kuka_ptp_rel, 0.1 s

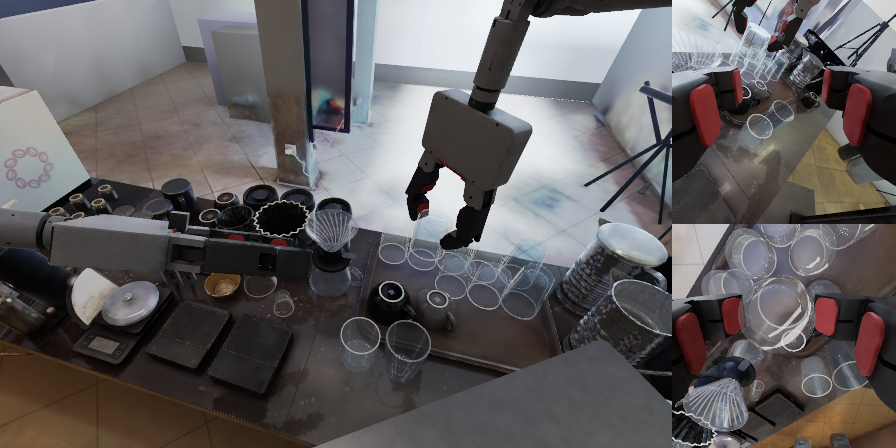R joints 40 81 83 52 2 77 67, 559 -392 206, 2 4 -100, -98 -19 -2, 54. L joints -134 -84 118 -94 -86 80 6, 489 -58 313, -12 -94 -33, -84 -8 53, 106. Torso joints 577. Base. Head -18 42. Camera 133 -18 702, 70 -23 -68, -31 -95 0

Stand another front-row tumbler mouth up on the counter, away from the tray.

R: PTP_REL {A1 1.75, A2 -4.55, A3 0.24, A4 -1.84, A5 1.52, A6 3.21, A7 -0.44}
R: GRIP(43.4)
L: PTP_REL {A1 2.50, A2 1.76, A3 -2.10, A4 -2.96, A5 -0.74, A6 -1.12, A7 -6.70}
